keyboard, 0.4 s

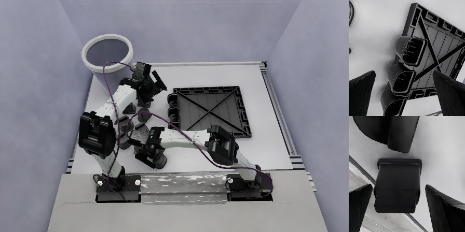R -89 908 280, -18 98 8, 47 1 88, 80. L -86 787 577, 26 78 57, 79 -51 34, 86. Camera 960, 0 87 49, 100 1 0

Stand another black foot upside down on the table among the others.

R> d12 r44 w4 L> d1 f14 s3 k4 e5 j10
